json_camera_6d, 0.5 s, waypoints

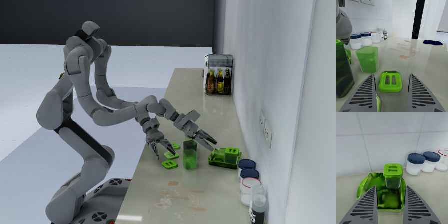R 238 178 1766, 80 60 -7, -32 33 -89, 73. L -11 230 1778, 44 65 -62, -88 16 -45, 91. Camera 873, 0 -94 -34
{"right": {"position": [0.238, 0.178, 1.766], "rotation": [0.512, -0.728, -0.456, -0.325, 0.327, -0.887], "gripper": 0.073}, "left": {"position": [-0.011, 0.230, 1.778], "rotation": [0.190, -0.745, -0.639, -0.877, 0.163, -0.451], "gripper": 0.091}}

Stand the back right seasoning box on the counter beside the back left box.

{"right": {"position": [0.308, 0.235, 1.753], "rotation": [0.509, -0.722, -0.470, -0.357, 0.319, -0.878], "gripper": 0.074}, "left": {"position": [-0.010, 0.231, 1.780], "rotation": [0.188, -0.743, -0.642, -0.877, 0.167, -0.451], "gripper": 0.093}}
